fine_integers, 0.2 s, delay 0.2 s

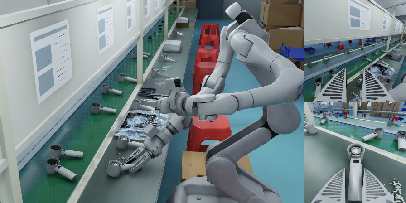R 462 367 26, 68 49 -55, 60 -80 3, 50. L 368 394 358, 68 -70 -22, -71 -70 0, 46. Camera 157 1777 865, 13 -93 -34, -99 -14 0
46246,36697,2602,-24144,-8211,-13104,5042,36832,39391,35833,19688,-8306,15759,4567

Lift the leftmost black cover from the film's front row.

46287,36747,3930,-24117,-8328,-13170,5210,36851,39419,35866,19691,-8313,15768,4580
